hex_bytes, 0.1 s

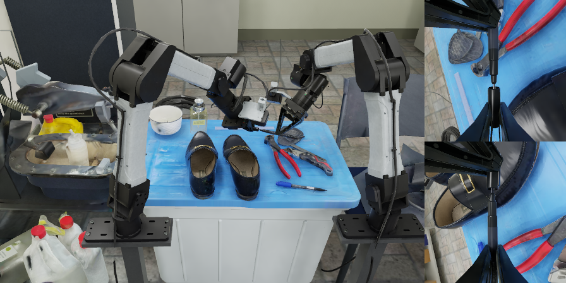R 202 593 909, -59 74 -33, 34 60 73, 9. L 117 597 935, 56 78 26, -34 51 -79, 10. Camera 702, 0 57 82, 100 0 0

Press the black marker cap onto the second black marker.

8047FD801800800800FFF84C7FF81F805807808FFF
